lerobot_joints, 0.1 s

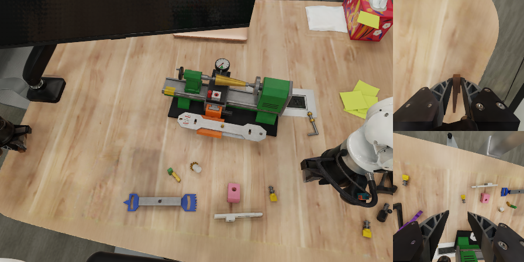R joints 66 -48 -91 -120 -29 -40 11, 318 -264 187, 0 14 -99, -9 99 14, 40. L joints -19 -21 62 -65 59 -52 -2, 356 561 50, 2 2 -100, -34 94 1, 15. Camera 81 -15 802, 47 6 -88, 13 -99 0
{"right_j1.pos": 66.5, "right_j2.pos": -48.2, "right_j3.pos": -91.5, "right_j4.pos": -120.3, "right_j5.pos": -29.2, "right_j6.pos": -40.4, "right_j7.pos": 10.6, "right_grip.pos": 50, "left_j1.pos": -18.8, "left_j2.pos": -20.5, "left_j3.pos": 62.4, "left_j4.pos": -64.7, "left_j5.pos": 58.7, "left_j6.pos": -51.6, "left_j7.pos": -2.0, "left_grip.pos": 19}

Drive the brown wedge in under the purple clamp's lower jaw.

{"right_j1.pos": 58.6, "right_j2.pos": -47.3, "right_j3.pos": -85.6, "right_j4.pos": -117.6, "right_j5.pos": -27.3, "right_j6.pos": -38.2, "right_j7.pos": 4.7, "right_grip.pos": 50, "left_j1.pos": -25.8, "left_j2.pos": -16.9, "left_j3.pos": 62.9, "left_j4.pos": -77.3, "left_j5.pos": 70.0, "left_j6.pos": -51.0, "left_j7.pos": 0.6, "left_grip.pos": 0}
